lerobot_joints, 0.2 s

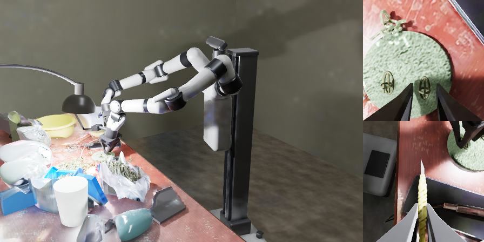R joints -47 49 -43 -81 12 -5 -81, 535 -177 87, -14 56 -81, 97 24 0, 10. L joints -58 1 -56 -57 47 64 -11, 586 -36 27, 19 -22 -96, -73 -68 1, 27. Torso joints 520. Base. Camera 781 1748 824, -29 -89 -34, -95 31 0
{"right_j1.pos": -46.8, "right_j2.pos": 49.3, "right_j3.pos": -43.0, "right_j4.pos": -81.4, "right_j5.pos": 11.6, "right_j6.pos": -5.1, "right_j7.pos": -81.0, "right_grip.pos": 11, "left_j1.pos": -57.9, "left_j2.pos": 1.0, "left_j3.pos": -56.4, "left_j4.pos": -56.8, "left_j5.pos": 46.5, "left_j6.pos": 63.8, "left_j7.pos": -11.0, "left_grip.pos": 30, "t1.pos": 520.0, "forward.pos": 0.0, "left.pos": 0.0, "turn_left.pos": 0.0}

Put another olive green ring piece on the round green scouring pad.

{"right_j1.pos": -46.8, "right_j2.pos": 49.3, "right_j3.pos": -43.0, "right_j4.pos": -81.4, "right_j5.pos": 11.6, "right_j6.pos": -5.1, "right_j7.pos": -81.0, "right_grip.pos": 0, "left_j1.pos": -59.1, "left_j2.pos": 2.1, "left_j3.pos": -56.4, "left_j4.pos": -59.7, "left_j5.pos": 48.8, "left_j6.pos": 65.6, "left_j7.pos": -10.6, "left_grip.pos": 32, "t1.pos": 520.0, "forward.pos": 0.0, "left.pos": 0.0, "turn_left.pos": 0.0}
